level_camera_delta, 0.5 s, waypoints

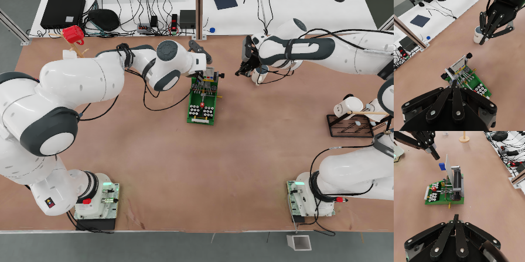R 203 864 638, -49 87 5, 12 1 99, 1. L -2 815 593, 29 88 37, 68 9 -73, 0. Camera 1054, -1 94 35, 100 1 0

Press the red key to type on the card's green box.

R500501500500500499499 L506512451511452489501
